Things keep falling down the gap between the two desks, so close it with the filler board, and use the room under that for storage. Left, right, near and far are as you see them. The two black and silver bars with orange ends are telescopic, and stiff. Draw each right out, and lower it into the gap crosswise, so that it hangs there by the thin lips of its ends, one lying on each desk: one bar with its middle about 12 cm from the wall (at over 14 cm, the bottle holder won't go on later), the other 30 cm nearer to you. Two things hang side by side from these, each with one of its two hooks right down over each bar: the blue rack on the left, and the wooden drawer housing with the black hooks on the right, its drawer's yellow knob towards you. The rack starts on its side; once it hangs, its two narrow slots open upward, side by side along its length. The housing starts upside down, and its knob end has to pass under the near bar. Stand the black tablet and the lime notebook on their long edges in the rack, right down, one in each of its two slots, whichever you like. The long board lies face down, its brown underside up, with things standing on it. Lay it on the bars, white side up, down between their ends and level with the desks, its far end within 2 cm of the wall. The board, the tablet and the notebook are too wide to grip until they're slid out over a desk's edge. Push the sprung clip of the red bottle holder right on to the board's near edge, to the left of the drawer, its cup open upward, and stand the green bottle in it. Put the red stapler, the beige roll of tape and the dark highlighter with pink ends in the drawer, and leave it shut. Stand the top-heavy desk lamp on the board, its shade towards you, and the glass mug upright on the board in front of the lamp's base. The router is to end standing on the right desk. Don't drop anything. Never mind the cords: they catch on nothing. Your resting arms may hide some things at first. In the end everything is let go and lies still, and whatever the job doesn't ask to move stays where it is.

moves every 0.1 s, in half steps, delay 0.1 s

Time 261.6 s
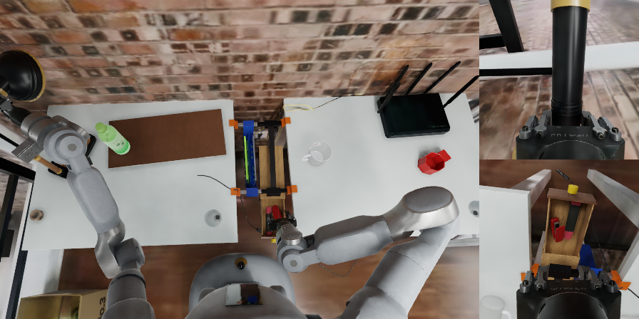C572 R537777290497586550401503489050e619676275 L325678359414504551502401511043e415729250

hold
L502502500500500500537
L502502500500500500537
L500504500500500500532
L500522502498500496514
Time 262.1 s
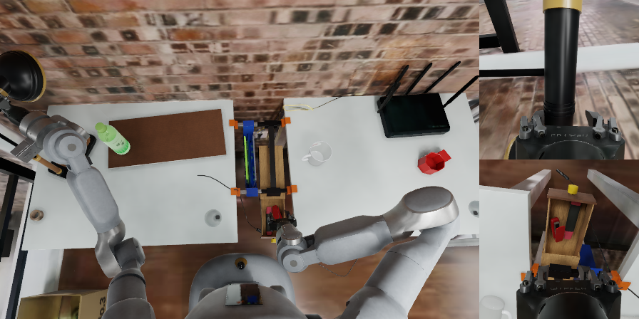C572 R537777290497586550401503489050e619676275 L325674359414501551504400509071e416729250

L500524504
L500520504
L500514504
L500508502
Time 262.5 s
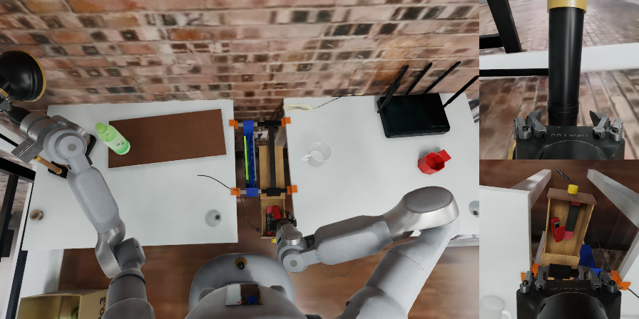C572 R537777290497586550401503489050e619676275 L325677359414503551503401510079e416730250

L527502486
L548500474
L554492474
L531488483
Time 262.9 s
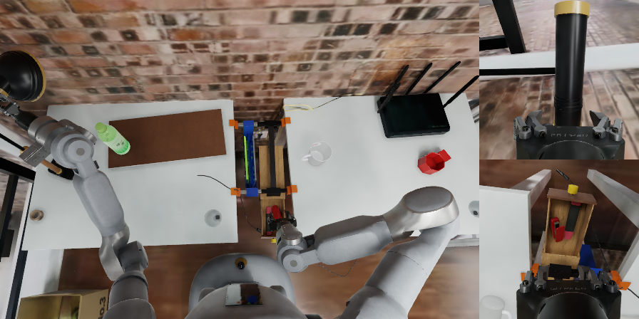C572 R537777290497586550401503489050e619676275 L331678356414504550502401511079e418732248

L525492488
L525496486e520510494
L527496488e520510494
L521496488
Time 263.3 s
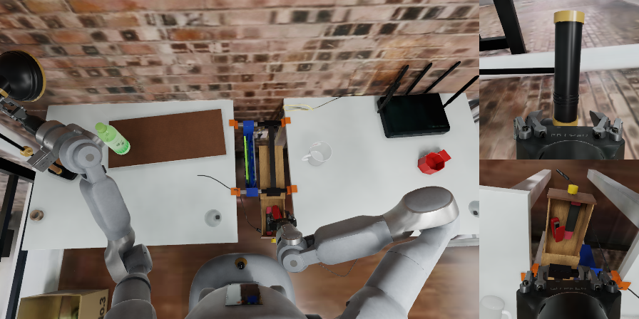C572 R537777290497586550401503489050e619676275 L336677353414503551502401510079e421734246

L517494489
L515496493
L515496493
L515496493
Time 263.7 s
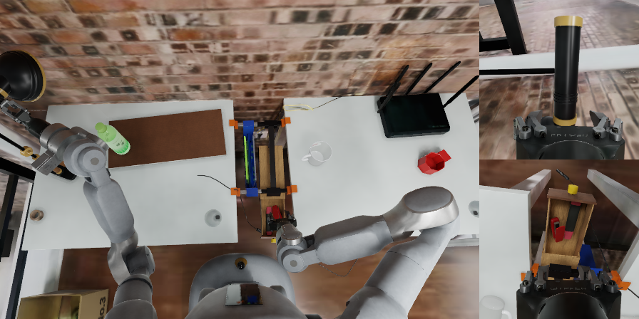C572 R537777290497586550401503489050e619676275 L339677351414503551502401510079e422735245

L515496493
L510496495
L506498500
hold
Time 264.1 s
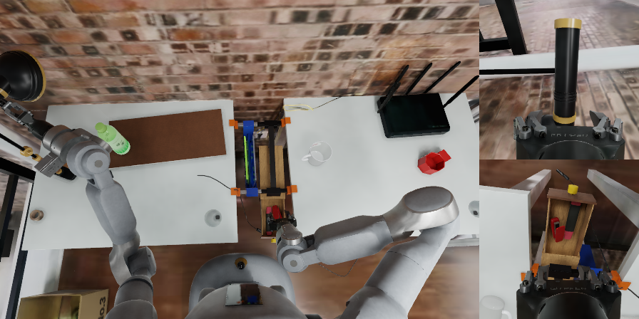C572 R537777290497586550401503489050e619676274 L341677350414503551502401510079e423736244

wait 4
R526502526500508496500e511492491
R597504584499526486500e541476463
R685494649498548480500e574458426
R749472674499566484500e588448395
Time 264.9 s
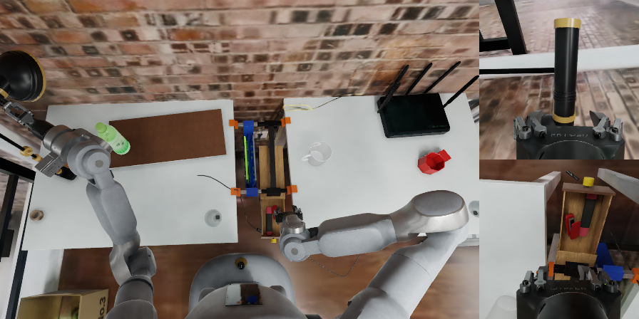C572 R549778299508588547400509500050e624673270 L341677350414503551503401510079e423736244

R666470613502546494500e554468429
R664458587502546502500e546472426
R676452568495550508500e547472412
R664446567502544506500e538478423
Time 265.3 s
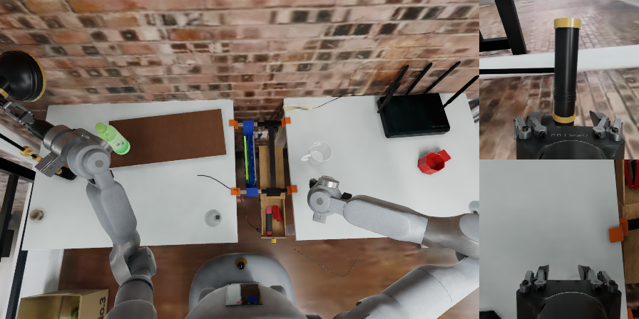C572 R586773320526589537407513534050e636666254 L341677350414503551503401510079e423736244

R569474531504518504500e515492467
R514494505
hold
hold
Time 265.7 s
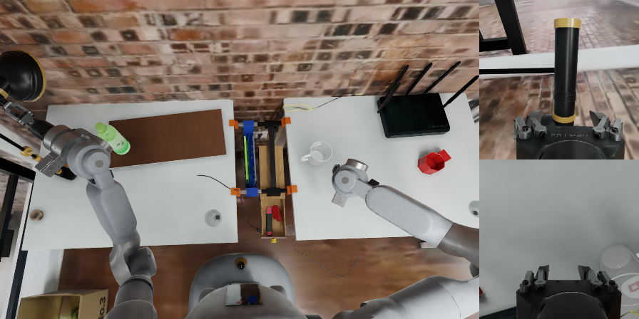C572 R600768327529589535412510547050e640664246 L341677350414503551503401510080e423736243

hold
L496510498496500500500e497502492
L489536493490502503500e490508473
L479572486479504508500e481518441
L468608473469504511500e473520416
L463630461463506513500e467518394
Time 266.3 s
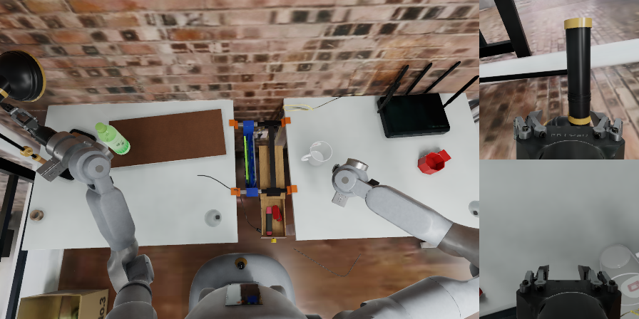C572 R600768327529589535412510547050e640664246 L339687348415505552506402520079e421738235

L460648451457510514500e462512377
L459656437453512512500e459500367
L458656425451512512500e457488365
L461648417453514512500e457474367
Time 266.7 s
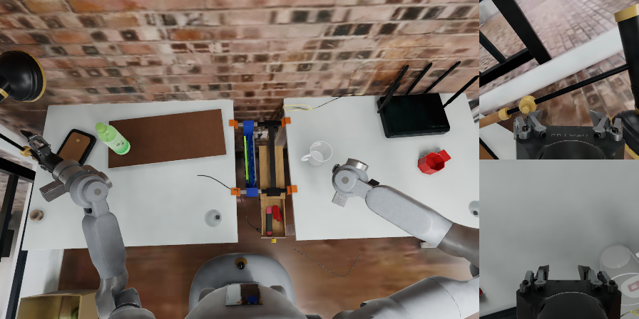C572 R600768327529589535412510547050e640664246 L331721335419516556519416551080e412739208

L467638412455516510500e460464373
L471622412457516510500e463456387
L475602418462514507500e466452404
L480582427468512505500e470454424
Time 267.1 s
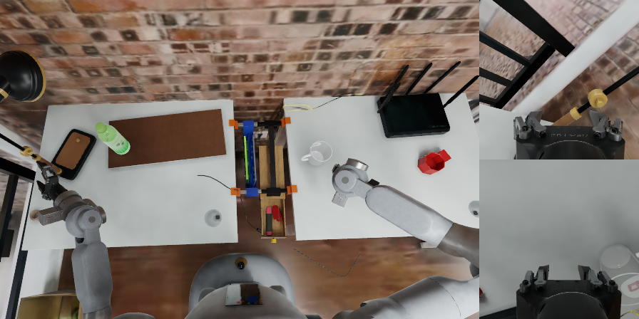C572 R600767327529589535412510547050e640664246 L327745320424527559530434569080e406733186

L485558445476510504500e478462446
L489534467486506501500e487476469
L493514487494502500500e493490491
L496500498
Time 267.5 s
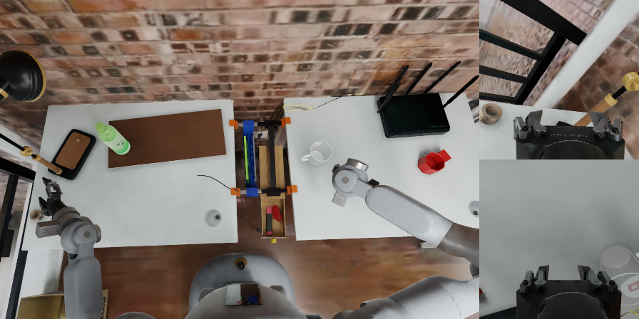C572 R600767327529589535412510547050e640664246 L324756310427534559535445576080e402726176

hold
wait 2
L493504493496502500500e494492495
L478516476488506503500e480474480
L460528455476510506500e463448465
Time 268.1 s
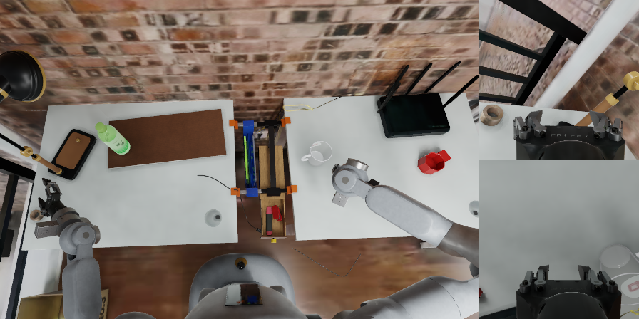C572 R600767327529589535412510547050e640664246 L324756309427535559537447577080e400723174

L447538436464516507500e446424454
L444540428458522505500e438400453
L444538424456524504500e433384461
L454534430454526502500e432376477
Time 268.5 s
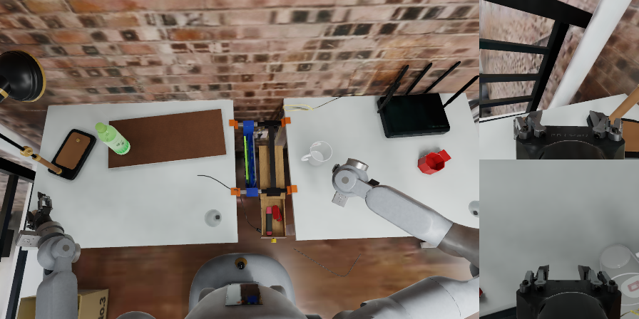C572 R600767327529589535412510547050e640664246 L314764297434548558549469581080e389707167

L469532440454528500500e435376495
L484532453457528495500e443384513
L497532462461526491500e452400524
L506530471467522491500e460420531
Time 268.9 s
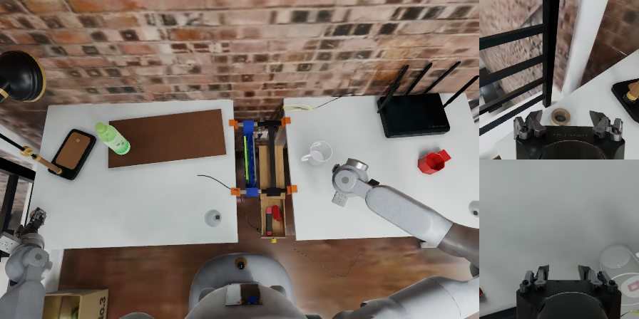C572 R600767327529589535412510547050e640664246 L310771285448567552565492575080e377684166

L510524481475516492500e472442530
L507514487486508495500e484466519
L502504494494502498500e495486508
hold
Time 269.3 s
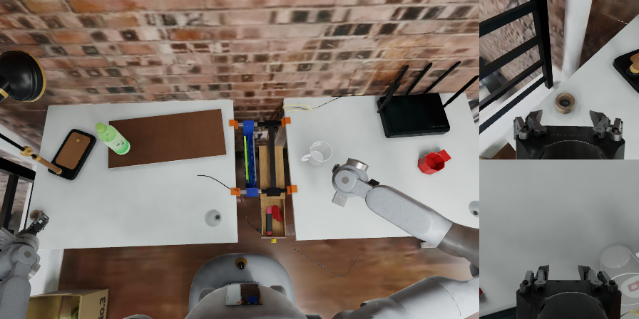C572 R600767327529589535412510547050e640664246 L312775282456577546572500569080e371673171

hold
hold
hold
L502498500500500500486
L502498500500500500486
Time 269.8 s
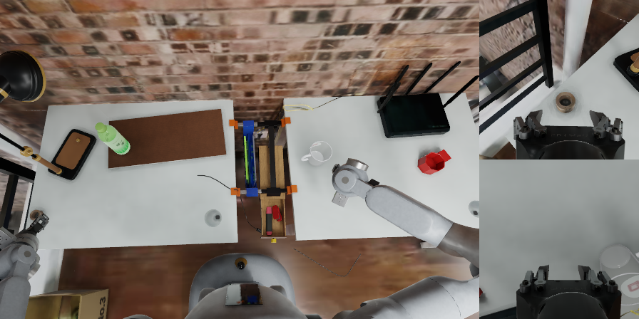C572 R600767327529589535412510547050e640664246 L312775282456577546572500569078e371672172

L493516511502500500490
L484532519
L478534520
L477526514
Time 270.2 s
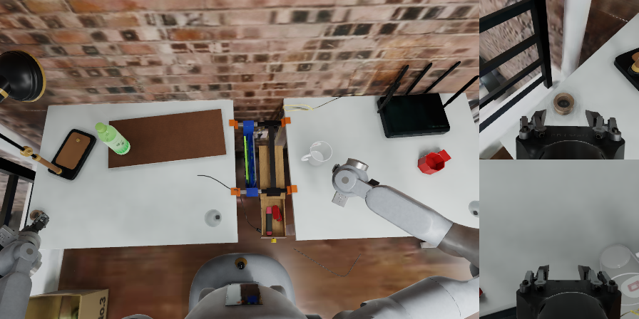C572 R600767327529589535412510547050e640664246 L311779284456577547572500569066e369672175

L483522509
L487518509
L489514509
L489510507
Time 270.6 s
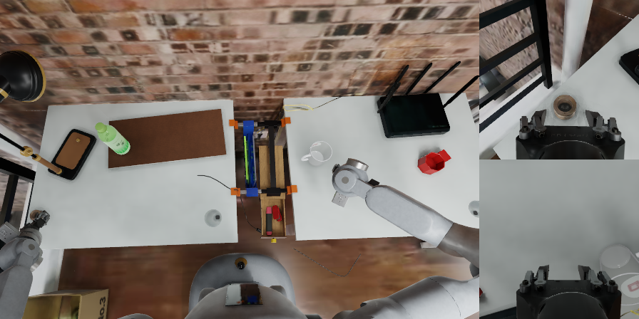C572 R600767327529589535412510547050e640664246 L308783287456577546572500569066e367672181

L491510507
L491510507
L491510509
L492506505
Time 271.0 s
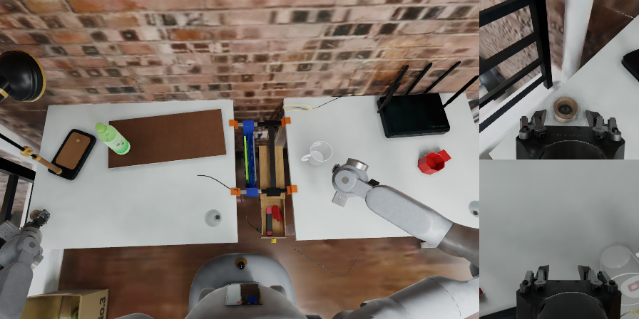C572 R600767327529589535412510547050e640664246 L307786288456577546572500569066e366672184

L496502502500500500460
L498500500500500500460
L500498502500500500460
L500500502500500500461
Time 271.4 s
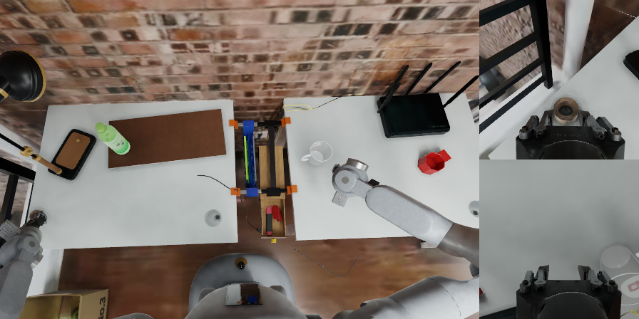C572 R600767327529589535412510547050e640664246 L306786288456577546572500569040e366672186

L500500502500500500461
L500498502500500500461
hold
hold
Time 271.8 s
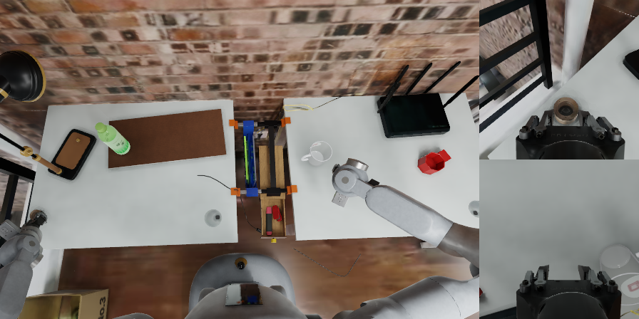C572 R600767327529589535412510547050e640664246 L306786288456577546572500569040e366672186

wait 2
L500490500
L500476500
L500444500
L502420500
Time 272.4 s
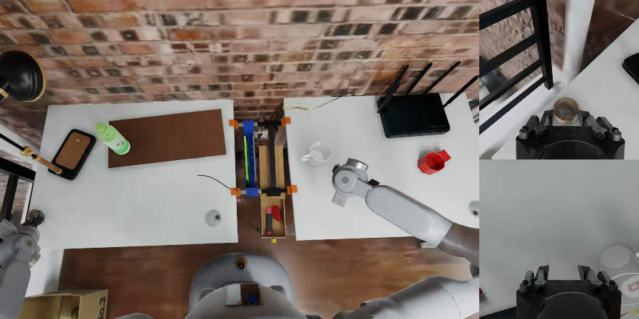C572 R600767327529589535412510547050e640664246 L305782288456577545572500569040e366672184

L502444506
L505482508
L504502498
hold
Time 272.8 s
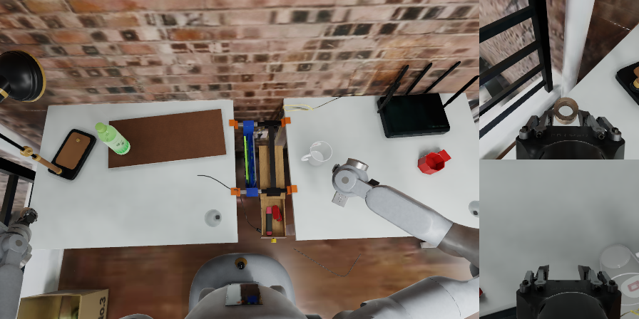C572 R600767327529589535412510547050e640664246 L306774289456577546572500569040e368672179

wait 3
L511502509500504500490e500502502
L539508533504512500490e498508506
L580516566508524497490e497518514
L620520597510534495490e496524522
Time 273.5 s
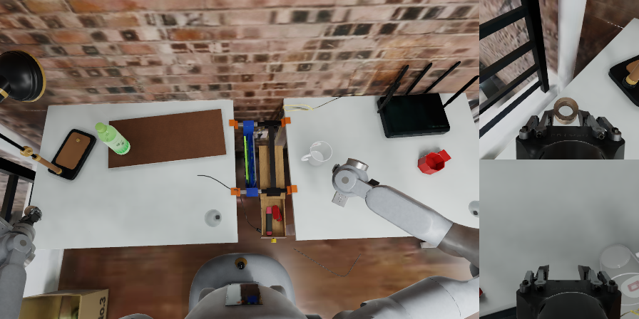C572 R600767327529589535412510547050e640664246 L311775292459576550576499565040e368674179

L658516616514544495490e494528531
L691508623516552495490e495528535
L714500617517558493490e495526541
L732486610519562492490e494524545
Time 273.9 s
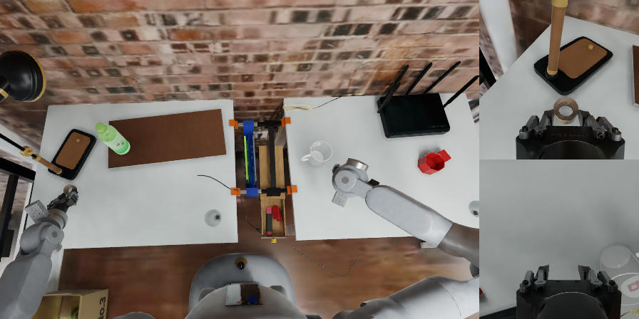C572 R600767327529589535412510547050e640664246 L344778315481572567593492536040e367679185

L736478587518562495490e496520545
L732470563518562495490e495516543
L716464539516558497490e495510541
L688466517514552497490e495506537
